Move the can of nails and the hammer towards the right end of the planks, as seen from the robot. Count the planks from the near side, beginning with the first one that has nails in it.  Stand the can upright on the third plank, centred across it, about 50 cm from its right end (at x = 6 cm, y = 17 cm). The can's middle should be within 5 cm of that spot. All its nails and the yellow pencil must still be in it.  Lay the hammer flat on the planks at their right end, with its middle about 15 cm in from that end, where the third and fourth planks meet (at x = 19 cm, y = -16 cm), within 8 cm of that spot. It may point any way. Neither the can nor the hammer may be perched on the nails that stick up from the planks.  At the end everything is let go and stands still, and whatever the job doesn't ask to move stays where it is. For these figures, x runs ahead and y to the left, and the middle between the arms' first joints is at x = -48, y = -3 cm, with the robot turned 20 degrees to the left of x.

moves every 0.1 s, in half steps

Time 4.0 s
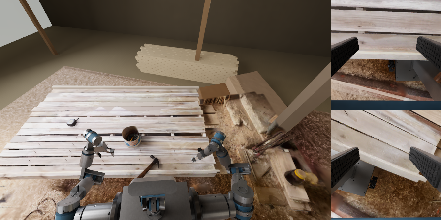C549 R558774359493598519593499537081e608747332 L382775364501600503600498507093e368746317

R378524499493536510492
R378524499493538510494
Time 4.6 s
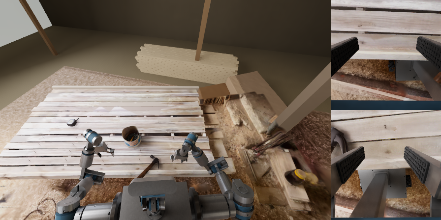C549 R518783358490598515599512491066e576751333 L382775364501600503600498507093e368746317

R378524499493538510491
R378526501495538510494
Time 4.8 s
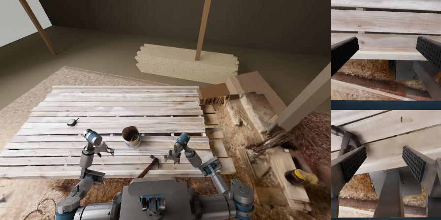C549 R505785358488598514596515475061e566752330 L382775364501600503600498507093e368746317

R378524499495538510500
R378524499493538510500
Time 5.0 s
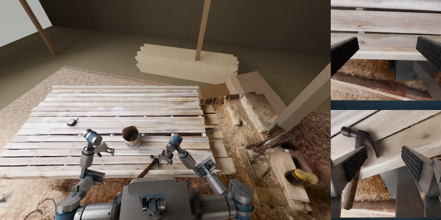C549 R491788358486598513590518460059e556752327 L382775364501600503600498507093e368746317

R386522501495534510500
R396522502495532508500
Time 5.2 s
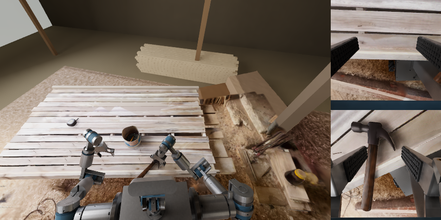C549 R479791358484598513583520448059e549750323 L382775364501600503600498507093e368746317

R422516500496524506500
R444510500498516504500
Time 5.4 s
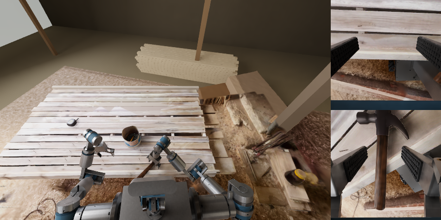C549 R471793357483598512578520441059e543749321 L382775364501600503600498507093e368746317

R476506504500508500500e493488510
R498502504e509494517
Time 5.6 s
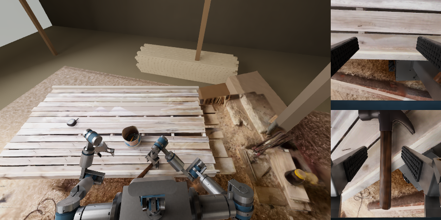C549 R468793357483598512576521439059e542748322 L382775364501600503600498507093e368746317

R506500506
R504500506
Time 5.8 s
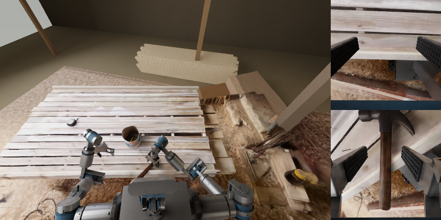C549 R469793357484598512576521439059e543748322 L382775364501600503600498507093e368746317

R504500506
R504500504
hold
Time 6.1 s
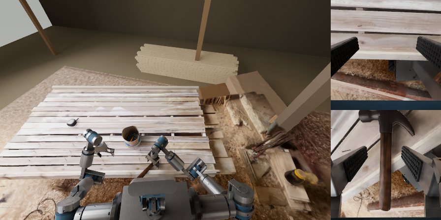C549 R469793357484598512577520439059e543748322 L382775364501600503600498507093e368746317

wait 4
R509516511
R516530521
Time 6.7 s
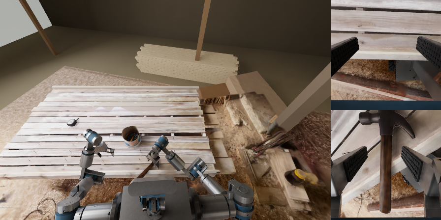C549 R470795359484598513576521439059e544749323 L382775364501600503600498507093e368746317

R509548519500498500494
R497560514500498500494
